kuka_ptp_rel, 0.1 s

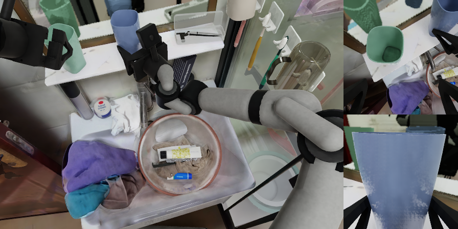R joints 57 169 79 -109 119 -31 16, 555 87 488, 74 68 0, 68 -74 0, 66. L joints -126 61 -103 -98 123 45 12, 428 219 603, 62 -10 -78, -22 -97 -5, 88. Camera 90 -44 954, 48 3 -88, 4 -100 -1

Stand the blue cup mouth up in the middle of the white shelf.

R: PTP_REL {A1 -0.05, A2 0.00, A3 0.05, A4 -0.06, A5 0.05, A6 0.03, A7 0.07}
R: GRIP(59.8)
L: GRIP(88.3)
